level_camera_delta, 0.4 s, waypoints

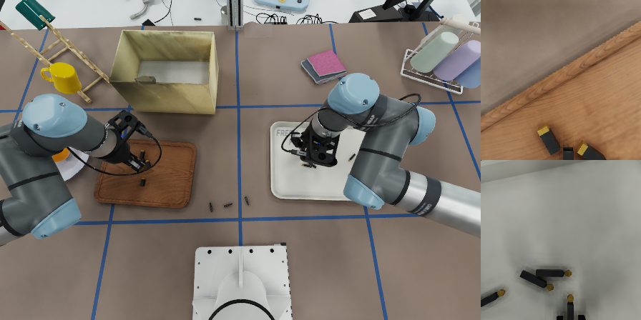R 216 630 233, 0 100 0, -97 0 23, 17. L -332 623 184, 0 100 0, 81 0 -59, 20. Camera 648, 0 95 30, 100 0 0

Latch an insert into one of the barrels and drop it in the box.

R500500500500500500487 L501501499500500500488
